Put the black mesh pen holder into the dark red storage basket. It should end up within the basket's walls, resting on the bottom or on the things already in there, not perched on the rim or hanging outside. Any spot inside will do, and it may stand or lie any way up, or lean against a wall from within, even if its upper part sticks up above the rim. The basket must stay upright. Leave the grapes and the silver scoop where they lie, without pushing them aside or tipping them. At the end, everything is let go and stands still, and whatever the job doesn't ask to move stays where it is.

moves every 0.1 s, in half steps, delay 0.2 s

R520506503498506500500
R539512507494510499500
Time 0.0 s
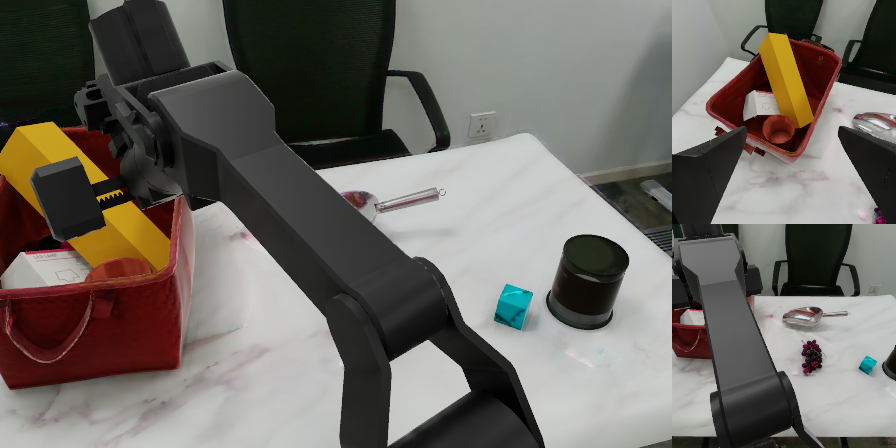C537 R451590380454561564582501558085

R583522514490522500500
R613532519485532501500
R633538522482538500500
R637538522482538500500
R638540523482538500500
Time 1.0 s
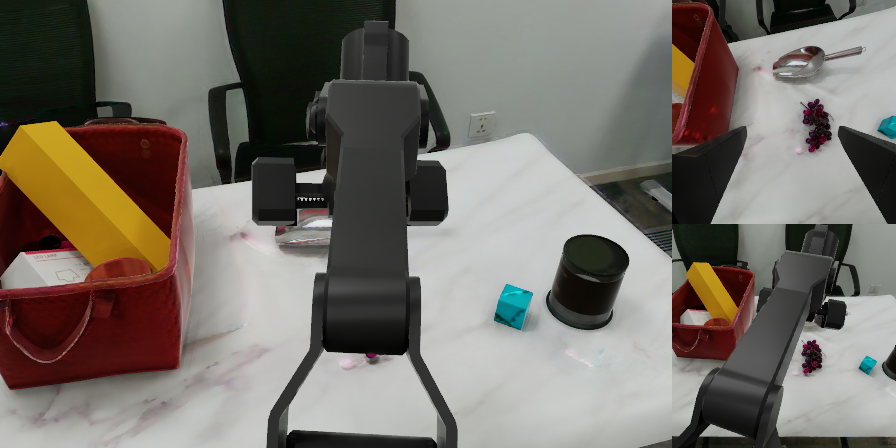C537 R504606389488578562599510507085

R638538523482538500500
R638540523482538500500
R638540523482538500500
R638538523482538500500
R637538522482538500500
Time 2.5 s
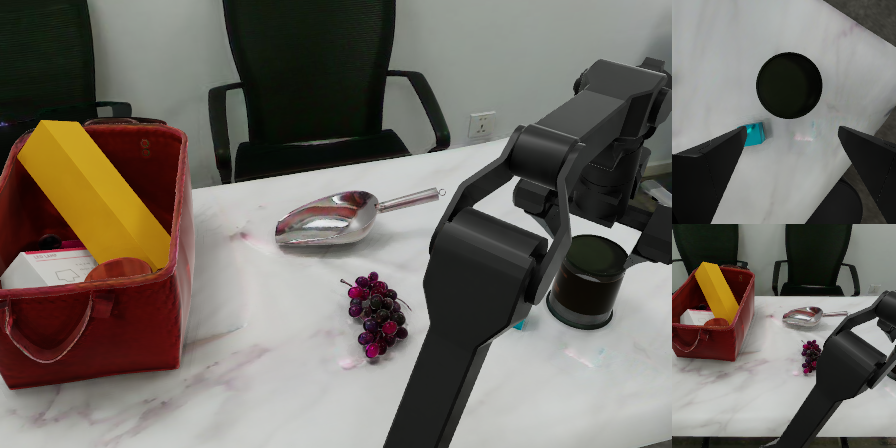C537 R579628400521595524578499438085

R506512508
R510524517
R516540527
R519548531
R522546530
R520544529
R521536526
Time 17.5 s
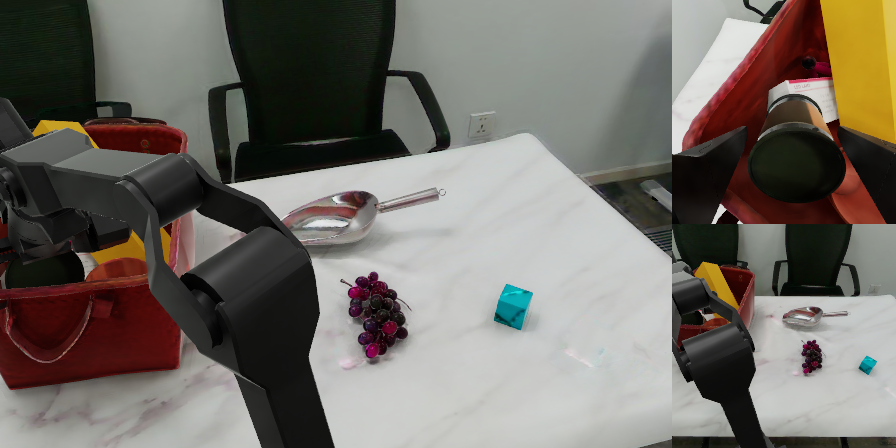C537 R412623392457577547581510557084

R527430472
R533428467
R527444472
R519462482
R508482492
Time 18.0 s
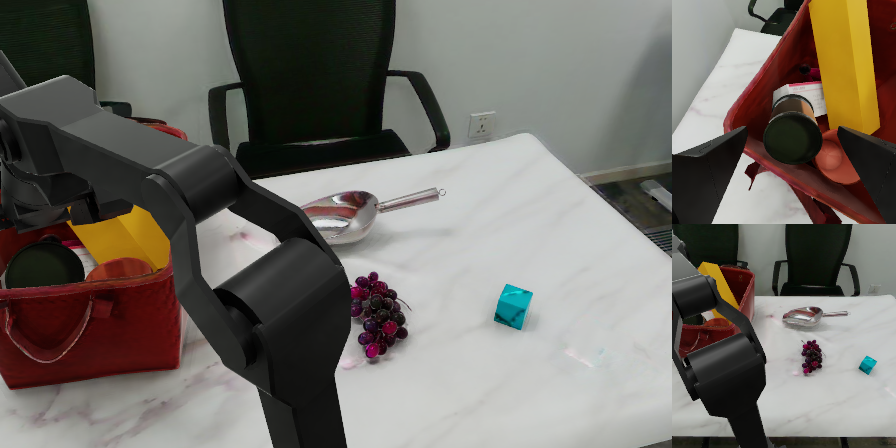C537 R419606386457577547581510558084

R503492497
hold
hold
hold
hold
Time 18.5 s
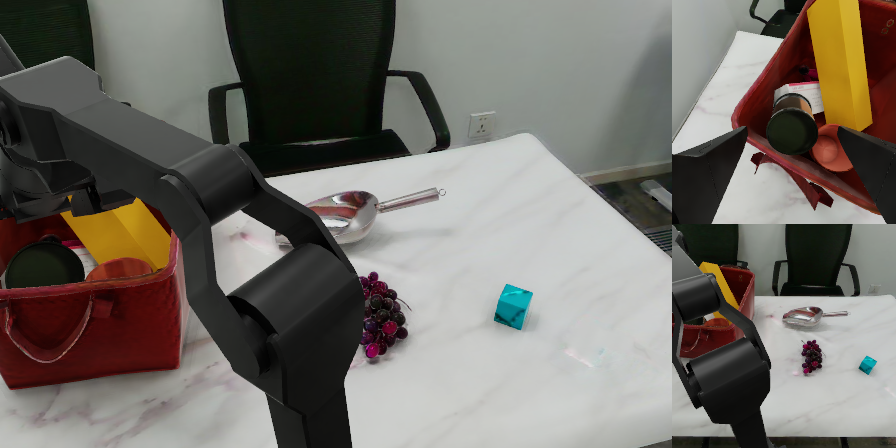C537 R419605385457577547581510558084

hold
hold
hold
hold
hold
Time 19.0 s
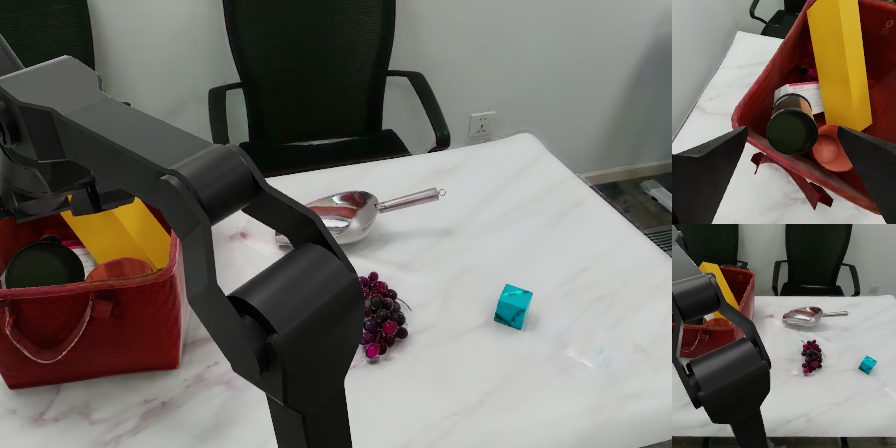C537 R419604385457577547581510558084

hold
hold
hold
hold
hold
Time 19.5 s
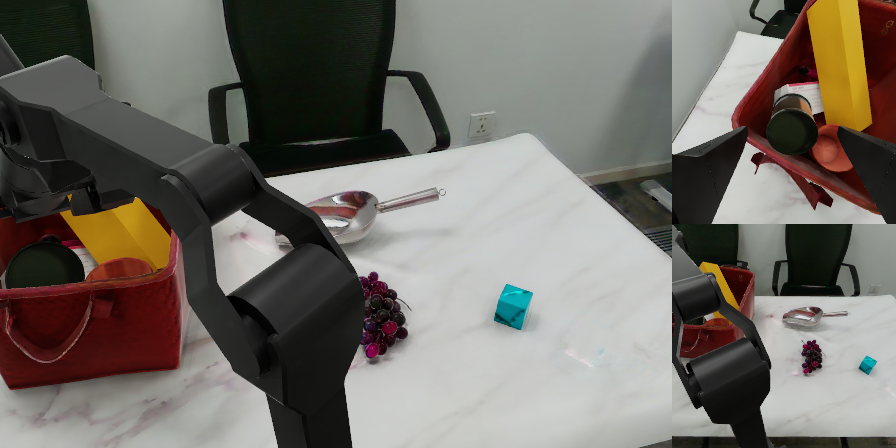C537 R419604385457577547581510558084

done
